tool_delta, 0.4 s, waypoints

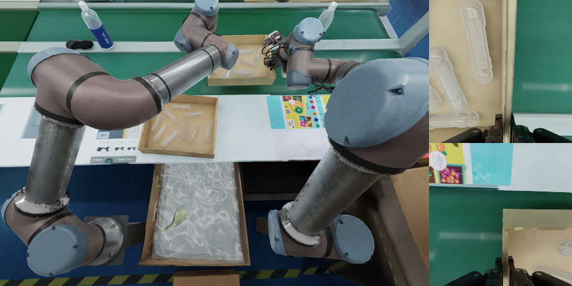R 281 666 639, -2 90 43, -100 0 -5, 9. L -24 666 762, -2 90 43, -100 0 -5, 9. Camera 777, 2 93 36, 100 -2 0

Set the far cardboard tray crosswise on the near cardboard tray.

R498505484500500500491 L498506483500500500491
